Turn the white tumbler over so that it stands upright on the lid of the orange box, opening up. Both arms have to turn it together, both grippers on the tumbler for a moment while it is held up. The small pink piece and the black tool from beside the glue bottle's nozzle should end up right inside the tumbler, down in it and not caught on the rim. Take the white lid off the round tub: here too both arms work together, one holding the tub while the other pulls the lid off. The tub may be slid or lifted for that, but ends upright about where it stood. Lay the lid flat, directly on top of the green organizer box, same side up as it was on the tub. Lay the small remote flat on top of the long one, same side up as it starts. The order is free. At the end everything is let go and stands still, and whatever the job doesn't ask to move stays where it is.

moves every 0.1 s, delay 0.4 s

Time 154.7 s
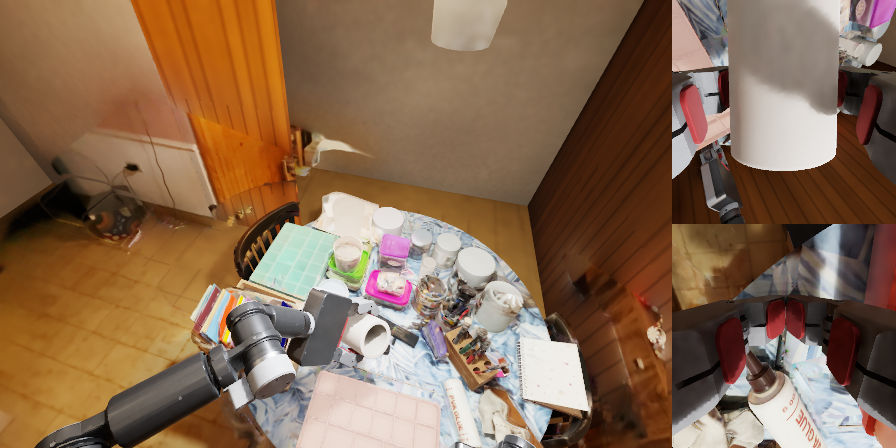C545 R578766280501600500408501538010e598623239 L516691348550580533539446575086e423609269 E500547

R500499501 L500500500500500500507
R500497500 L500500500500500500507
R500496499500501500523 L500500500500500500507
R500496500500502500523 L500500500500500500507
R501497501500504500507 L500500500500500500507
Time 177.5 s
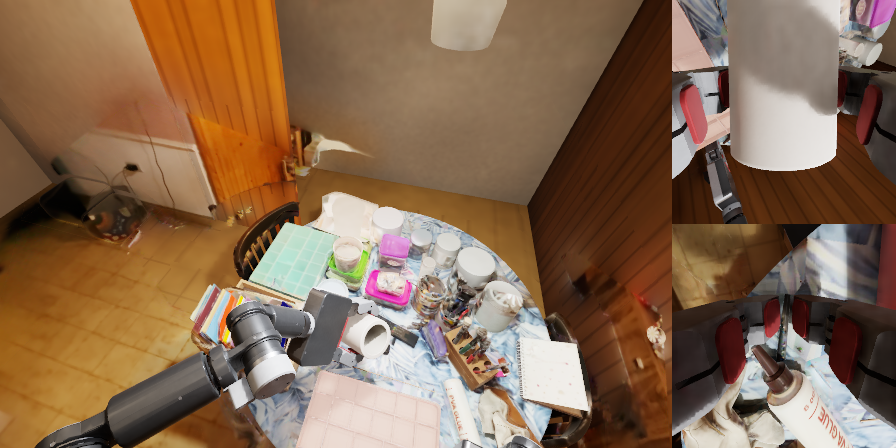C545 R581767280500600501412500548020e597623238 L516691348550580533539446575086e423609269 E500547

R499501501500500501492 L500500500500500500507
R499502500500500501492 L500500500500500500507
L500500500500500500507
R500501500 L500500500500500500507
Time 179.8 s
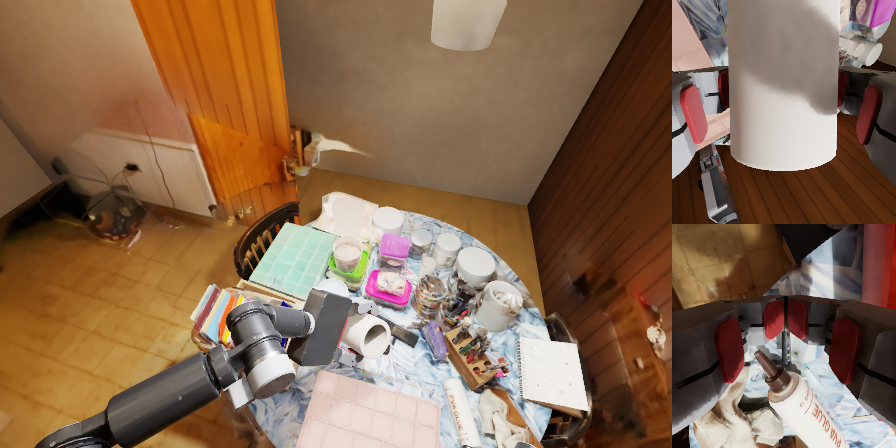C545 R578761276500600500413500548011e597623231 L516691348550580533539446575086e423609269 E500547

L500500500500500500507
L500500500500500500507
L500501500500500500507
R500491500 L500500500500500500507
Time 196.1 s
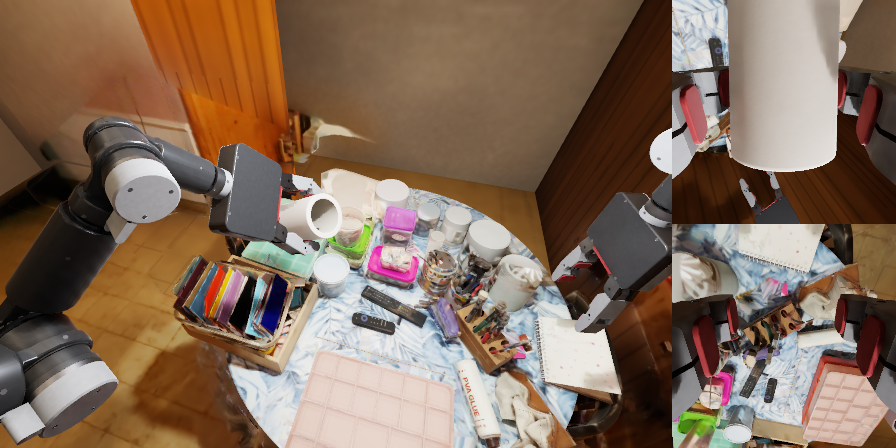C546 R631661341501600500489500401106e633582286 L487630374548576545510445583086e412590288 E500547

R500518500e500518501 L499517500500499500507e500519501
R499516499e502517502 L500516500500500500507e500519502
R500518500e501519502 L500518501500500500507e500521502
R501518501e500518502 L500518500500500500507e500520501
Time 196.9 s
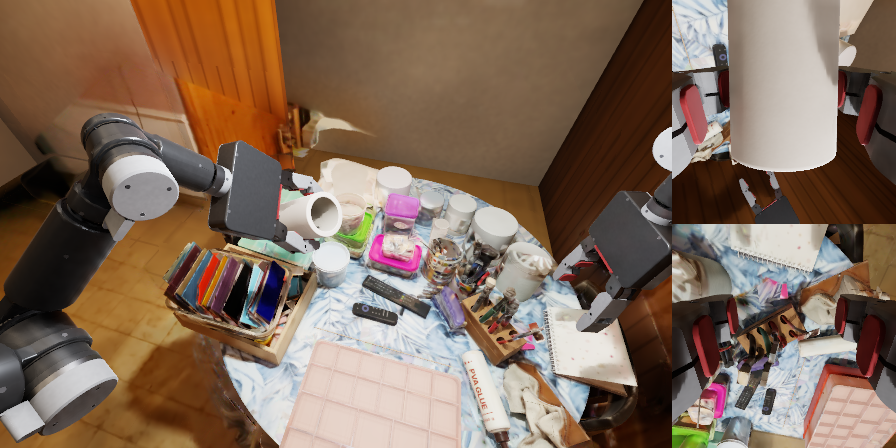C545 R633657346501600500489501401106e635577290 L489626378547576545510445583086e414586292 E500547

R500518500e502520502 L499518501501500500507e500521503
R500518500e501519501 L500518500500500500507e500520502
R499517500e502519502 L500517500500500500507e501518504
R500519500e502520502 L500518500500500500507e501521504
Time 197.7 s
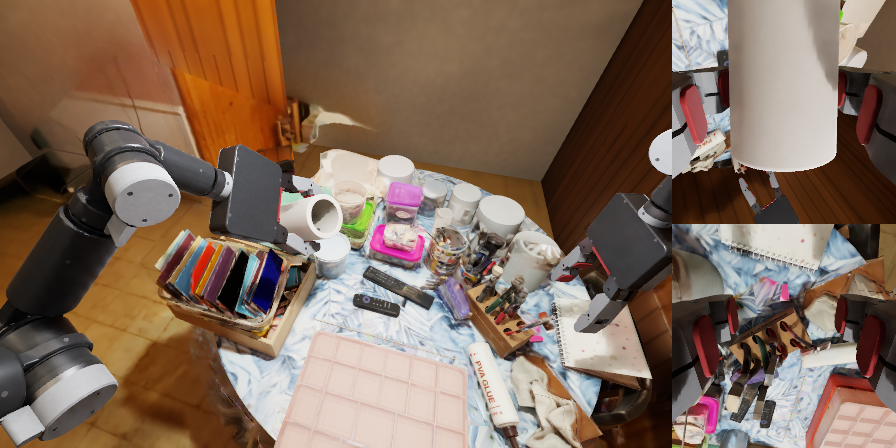C545 R629660344501600501489501401106e631580289 L485629376548575545510444582086e410589290 E500547

R500517500e502519503 L500518499500500500507e501520504
R500519500e502521503 L500518500500500500507e501522504
R500518500e502519502 L499517500500500500507e501520503
R500518500e501518502 L499517501500500500507e500519502
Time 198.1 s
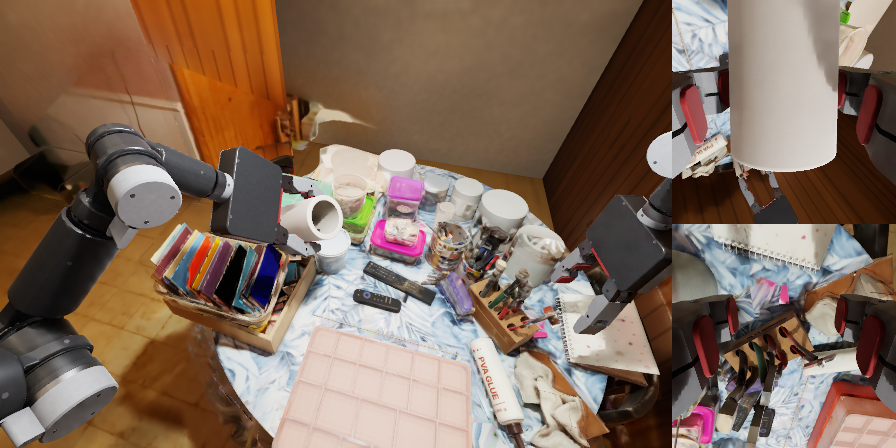C545 R633659347501600500488501401106e635580291 L489628380548575545510444582086e414589294 E500547

R499516500e502518503 L500517500500500500507e500519504
R500518501e502520503 L500518500500500500507e500521503
R500512500e501513502 L500512500500500500507e501514502
R500506500e501506501 L500506501500499500507e500507501
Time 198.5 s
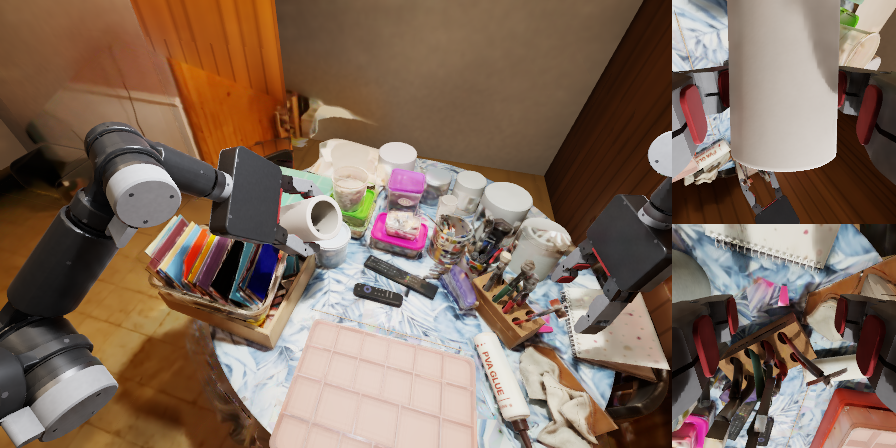C546 R631662343501600500488500401106e632582287 L487631376548575545511444582086e411591290 E500547

R500502501e500502501 L500503500500500500507e500503502
R500503500e500503501 L499502500500500500507e500504502
R500503500e501504501 L500503500500500500507e501504502
R500503500e501504502 L500503500500500500507e501504502
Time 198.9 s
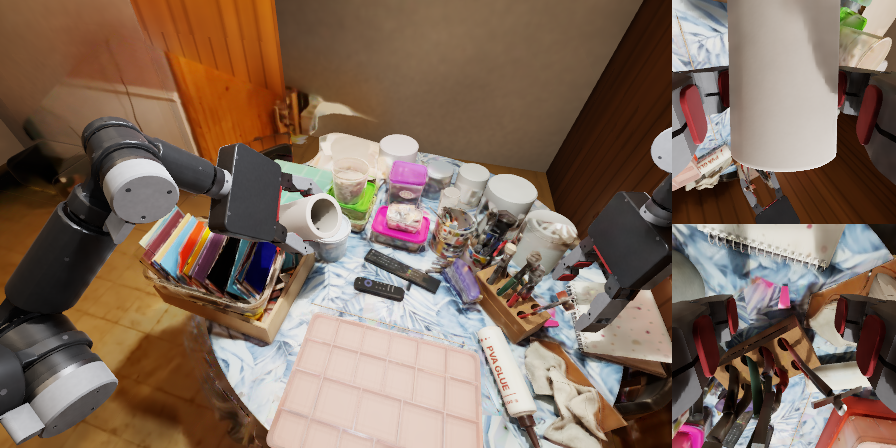C546 R630658340501600501488501401106e632578284 L486627373548575545511444582086e411587288 E500547

R500503500e501504502 L499503500500500500507e500505503
R500503500e502504502 L500503500500500500507e500505503
R500503500e502504502 L500502500500500500507e501505504
R500503500e502505502 L500502500500500500507e501505504
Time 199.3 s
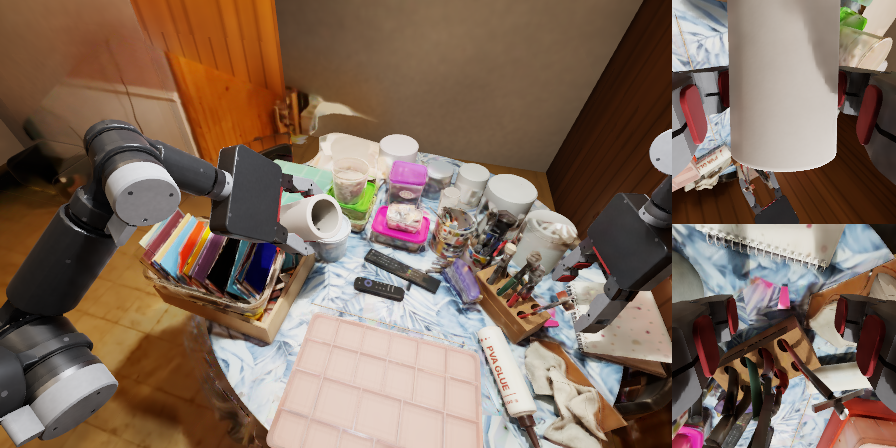C546 R630659340501600500488501401106e632579284 L487628373548575545511444582086e411588288 E500547

R499503500e502505503 L500503500500500500507e500506504
R499502500e503505503 L499503500500500501507e500506504
R501504500e501505502 L499504501500500500507e501506502
R500503500e501503501 L500502500500500500507e500505501
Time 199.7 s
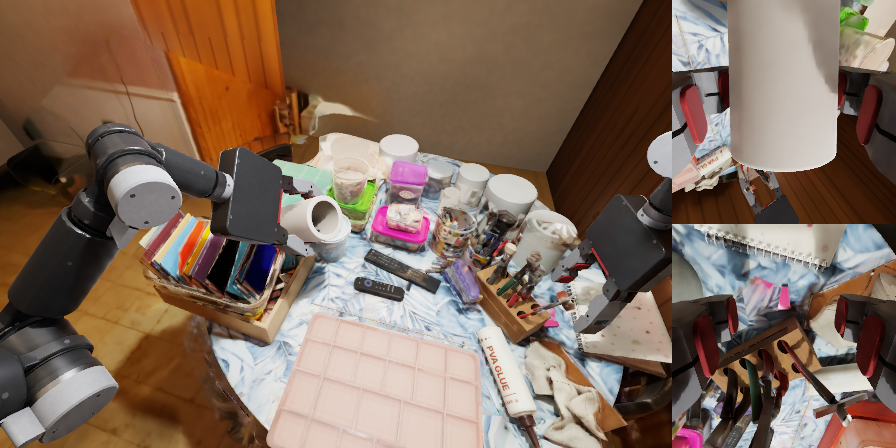C546 R630660340501600501488501401106e632580284 L487629373548575545511444582086e411589288 E500547

R500503500e501503502 L500503500500500500507e500505502
R500502500e501503502 L500503500500500500507e500505502
R500502500e501504502 L500503500500500500507e500505502
R500503500e501504502 L500503500500500500507e500506503
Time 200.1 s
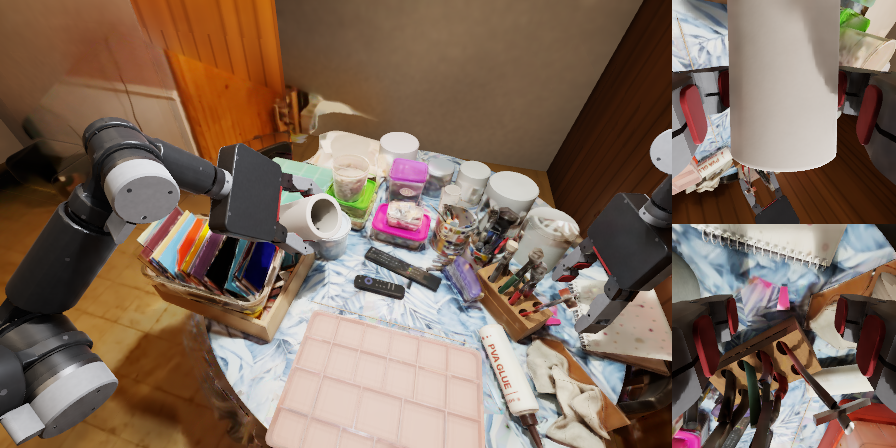C545 R628656349501600500489500401106e631577293 L484625381548576545510444583086e409585295 E500547

R500503500e502505502 L500503500500500500507e500506503
R500503501e500503501 L500502500500500500507e500505501
Re500500501 L500500500500500500507e500501501
Re500500501 L500500501500499500507e499502501
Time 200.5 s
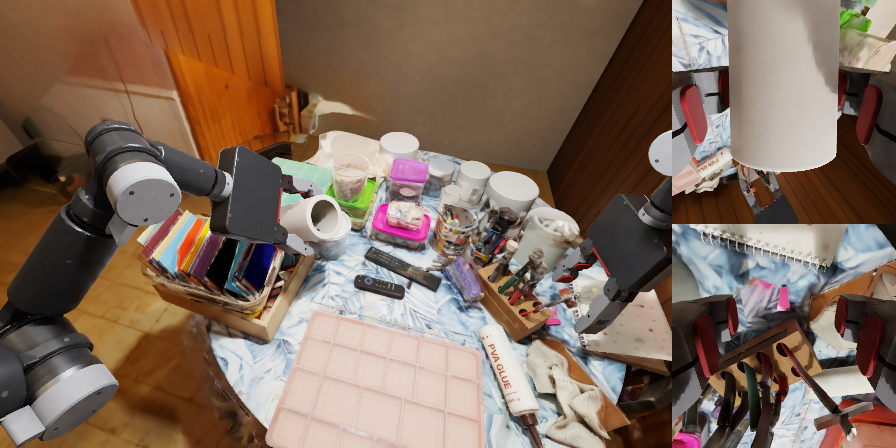C545 R628657349501600500489500401106e630577293 L484626381548575545510444583086e409586295 E500547

Re500500501 L499500500500499500507e500501500
Re500500501 L499501500500500500507e500502500
L500501500500500500507
L500500500500500500507
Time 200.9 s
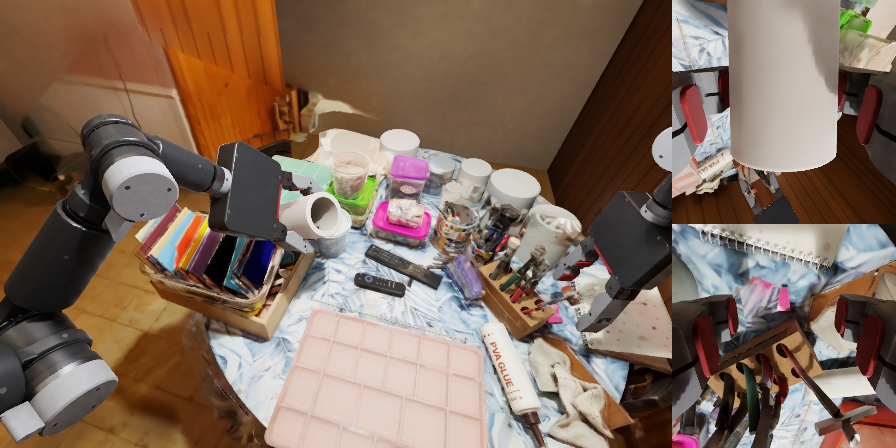C545 R629656340501600500488500401106e631576285 L486625374548576545511444582086e410585289 E500547

L500500500500500500507
L500500500500500500507
L500500500500500500507
R501503500500500500460 L500501500500500500507
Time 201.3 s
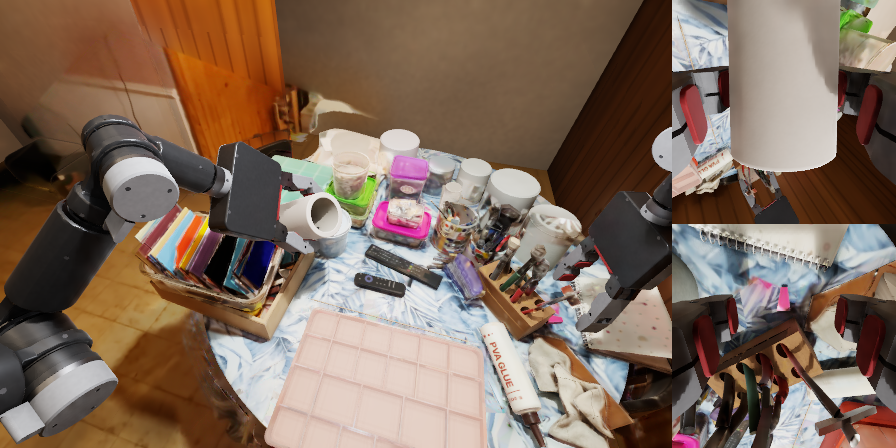C545 R629656340501600500487500401106e631576285 L486625374548576544511445582086e410585289 E500547

R501504500500501501460 L500500500500500500507
R501507500499501501475 L500500500500500500507
R501510501500501500481 L500500500500500500507
R502511501500502500516 L500501500500500500507
R501511501 L500501500500500500507
R501513500500501500500 L500500500500500500507
R501516500500502500507 L500500500500500500507
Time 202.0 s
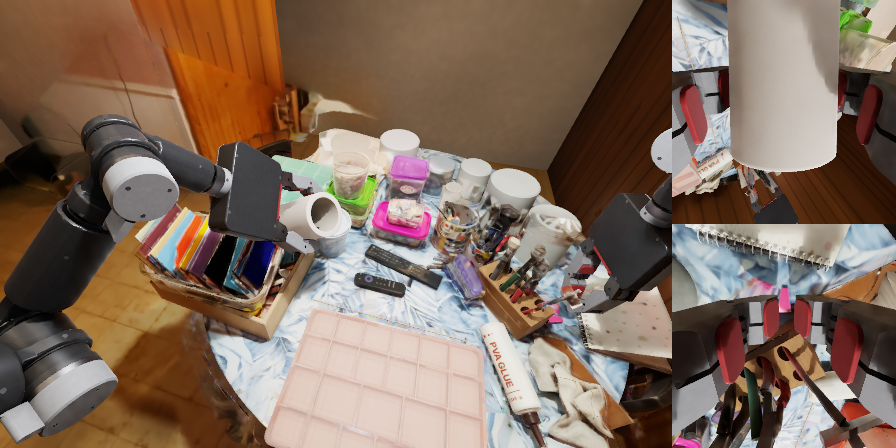C545 R630658340500600500486500401033e631577284 L486625374548576544511445582086e410585289 E500547

R501523500 L500500500500500500507
R500528500 L500500500500500500507
R499527499 L500500500500500500507
R500525499500499500506 L500500500500500500507
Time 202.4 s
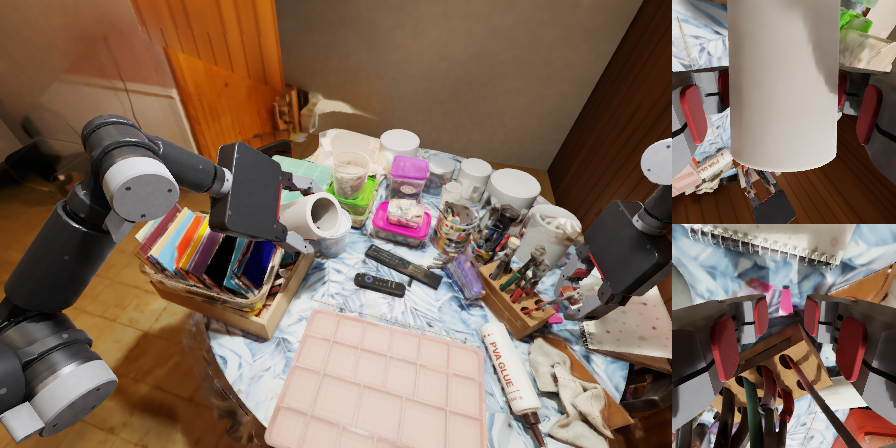C545 R630663341500600500484500401044e631579283 L486625374548576544511445582086e410585289 E500547

R500517498 L500501500500500500507
R500510498 L499501500500500500507
R500505500 L500500500500500500507
R500501500499500500505 L500500500500500500507
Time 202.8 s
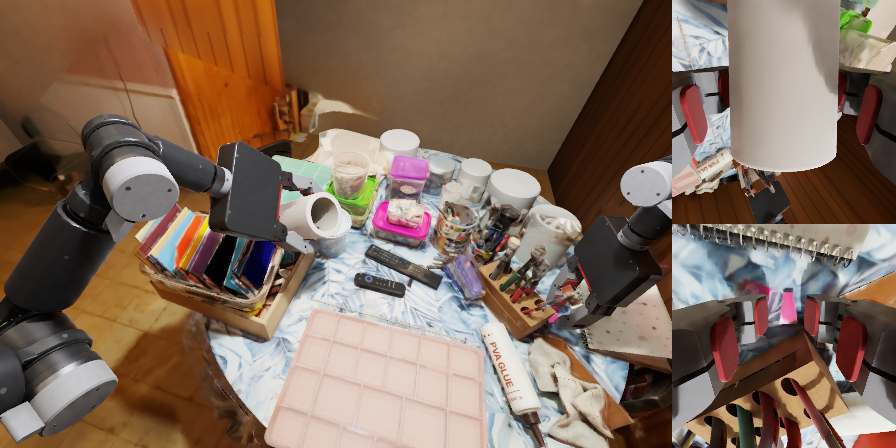C545 R630674341500600501483501401043e630583282 L486625374548576544511445582086e410585289 E500547

L499501500500500500507
L500501500500500500507
R499501500501500500505 L500500500500500500507
R499501500500500500506 L500500500500500500507
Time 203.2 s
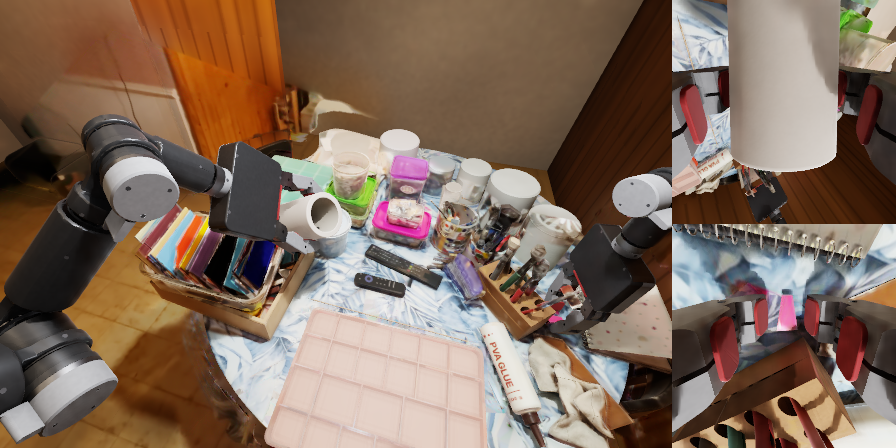C545 R630678341500600500483500401043e630585281 L486625374548576544511445583086e410585289 E500547

L500500500500500500507
L500500500500500500507
R500500500501500500507 L500500500500500500507
L500500500500500500507
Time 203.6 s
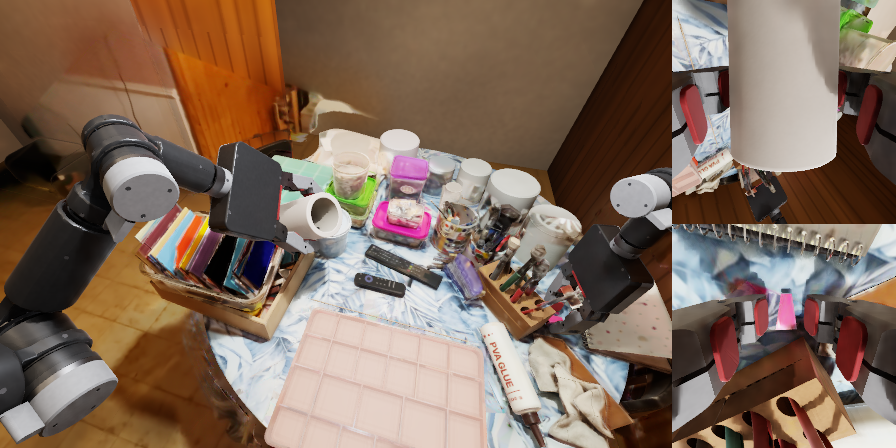C545 R630678341500600500483500401042e630585281 L486625374548576544511445583086e410585289 E500547

L500500500500500500507
L500501500500500500507
R500500500500500500506 L500501500500500500507
L500500500500500500507
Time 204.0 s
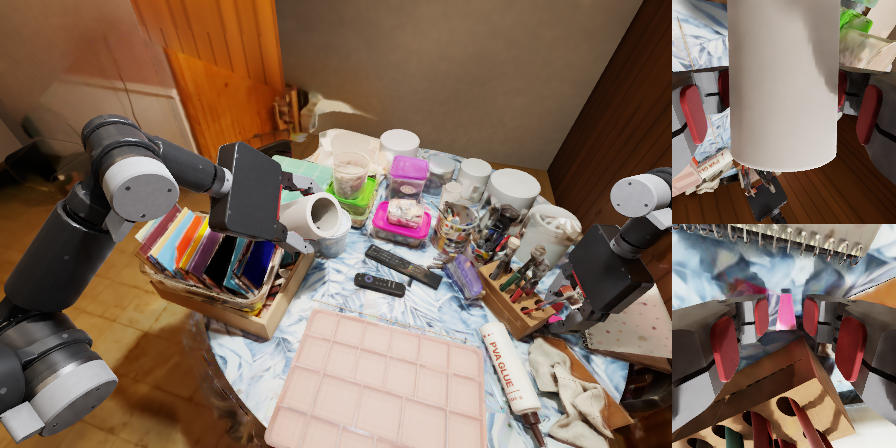C545 R630678341500600500484500401040e630585281 L486625374548576544511445582086e410585289 E500547

L499500500500500500507
R500501500500500500505 L500501500500500500507
R500501500500500500506 L500500500500500500507
L500500500500500500507
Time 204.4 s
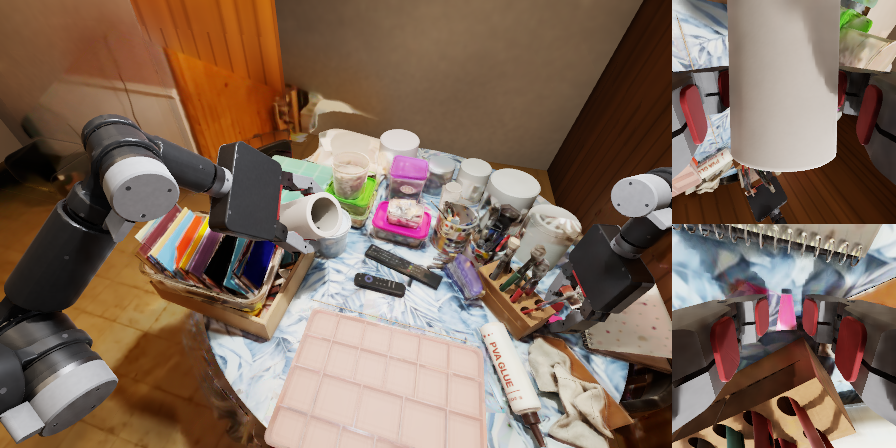C545 R630678341500600500483500401040e630585281 L486625374548576544511445582086e410585289 E500547

L500500500500500500507
R500500500500500500506 L500500500500500500507
L499500500500500500507
L500500500500500500507
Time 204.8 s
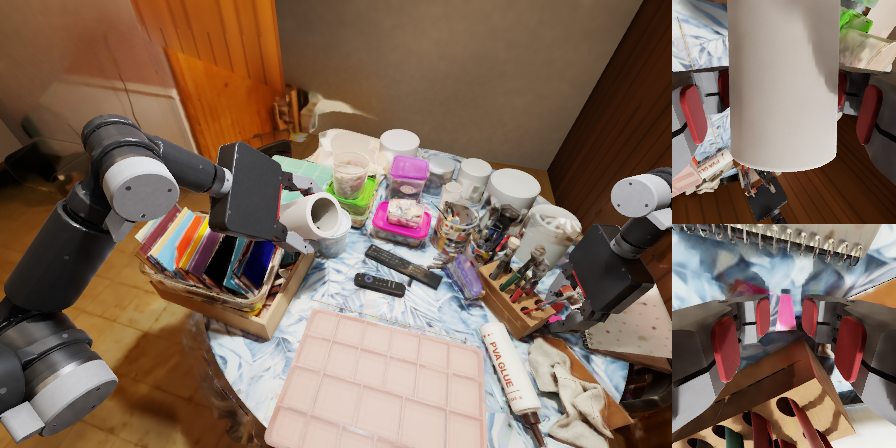C545 R630678341500600500483500401038e630585281 L486625374548576544511445582086e410585289 E500547

L500501500500500500507
R500500501500500500507 L500501500500500500507
L500500500500500500507
L500500500500500500507
